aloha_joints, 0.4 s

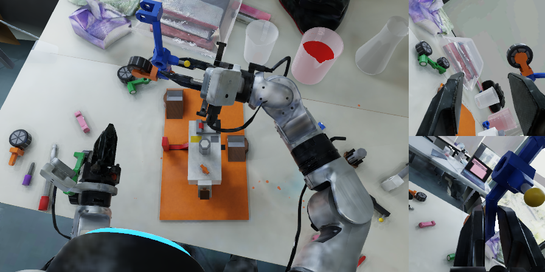R joints -76 -40 57 25 50 -27 45, 348 55 284, 10 99 7, 79 -12 61, 10. L joints 12 34 -32 -46 -57 -36 38, 265 165 169, 99 11 3, 4 -53 85, 39. Camera 83 -44 682, 37 6 -93, 16 -99 0
[0.202, 0.597, -0.553, -0.797, -0.992, -0.624, 0.657, 0.47, -1.323, -0.703, 0.992, 0.438, 0.864, -0.471, 0.793, 0.12]

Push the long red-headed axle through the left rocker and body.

[0.839, 0.939, -0.376, -0.723, -0.933, -0.869, 0.384, 0.48, -1.323, -0.703, 0.992, 0.438, 0.864, -0.471, 0.793, 0.00]
